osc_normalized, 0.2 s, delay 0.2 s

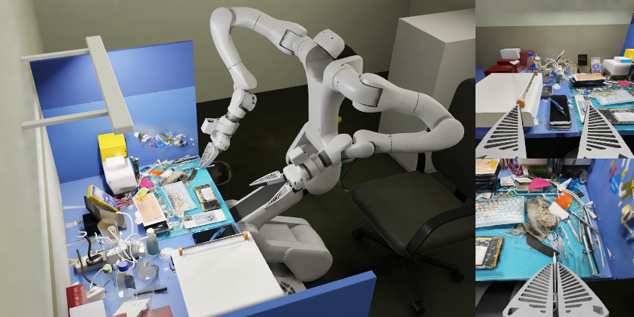R 435 -181 17, 54 -1 -84, -2 -100 0, 4. L 360 261 162, 92 0 -39, -1 -100 -1, 119. Camera 888 1482 1228, -28 -77 -56, -94 34 0

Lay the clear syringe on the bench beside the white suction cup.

[-0.001, 0.103, 0.245, -0.121, 0.009, -0.008, 1.00, 0.000, 0.000, 0.000, 0.000, 0.000, 0.000, -0.98]
